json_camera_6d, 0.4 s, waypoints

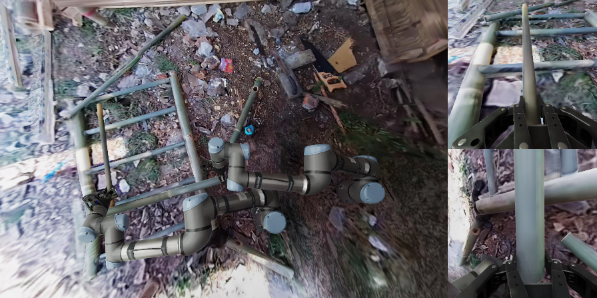R -12 182 1076, 8 66 75, -22 -72 66, 48. L -661 227 1066, -20 -49 85, 96 -25 9, 29. Camera 1256, 0 -20 -98
{"right": {"position": [-0.012, 0.182, 1.076], "rotation": [-0.972, 0.216, -0.089, -0.220, -0.721, 0.656], "gripper": 0.048}, "left": {"position": [-0.661, 0.227, 1.066], "rotation": [-0.167, -0.834, -0.526, 0.965, -0.248, 0.086], "gripper": 0.029}}

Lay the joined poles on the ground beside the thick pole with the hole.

{"right": {"position": [-0.011, 0.175, 1.076], "rotation": [-0.973, 0.210, -0.093, -0.218, -0.722, 0.657], "gripper": 0.007}, "left": {"position": [-0.661, 0.222, 1.059], "rotation": [-0.162, -0.835, -0.526, 0.965, -0.246, 0.094], "gripper": 0.000}}
